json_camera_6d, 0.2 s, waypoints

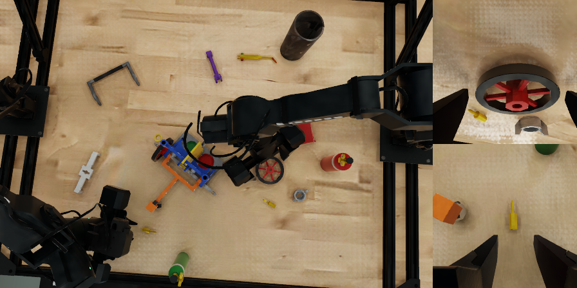R -194 195 691, 48 21 85, -23 97 -11, 29. L 124 56 731, 28 52 81, 83 -55 6, 79. Camera 756, 0 -12 -99
{"right": {"position": [-0.194, 0.195, 0.691], "rotation": [0.844, 0.143, -0.516, -0.229, 0.968, -0.106], "gripper": 0.029}, "left": {"position": [0.124, 0.056, 0.731], "rotation": [-0.479, -0.654, 0.585, 0.831, -0.552, 0.064], "gripper": 0.079}}

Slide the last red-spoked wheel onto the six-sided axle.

{"right": {"position": [-0.193, 0.195, 0.691], "rotation": [0.844, 0.144, -0.517, -0.230, 0.967, -0.106], "gripper": 0.029}, "left": {"position": [0.126, 0.059, 0.736], "rotation": [-0.482, -0.648, 0.589, 0.829, -0.556, 0.067], "gripper": 0.080}}
